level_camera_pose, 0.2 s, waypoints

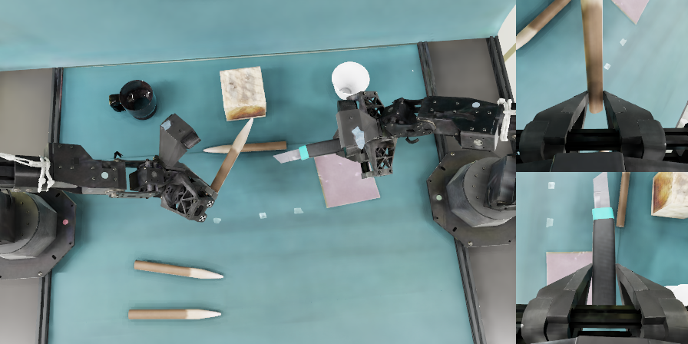R 148 826 294, -54 84 7, -17 -18 97, 26. L -100 839 206, 63 77 9, 61 -43 -66, 16. Camera 965, -1 96 28, 100 1 0
R537707324446584507483482597026 L475710302563577509561457434016

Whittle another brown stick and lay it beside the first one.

R541710323447585504484485598000 L475712306552585509561471427000
